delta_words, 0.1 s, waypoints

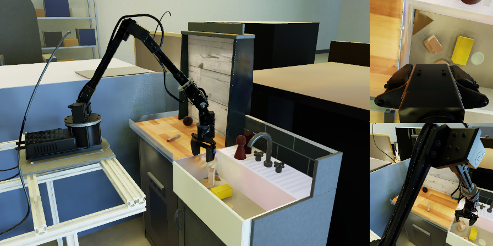R 53 397 845, 4 100 2, 63 0 -77, 55. Camera 421, 0 33 94, 100 1 0

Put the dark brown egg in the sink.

R left 9 up 21 away 65 tipaway 1 ccw 7 tipright 1 open 1
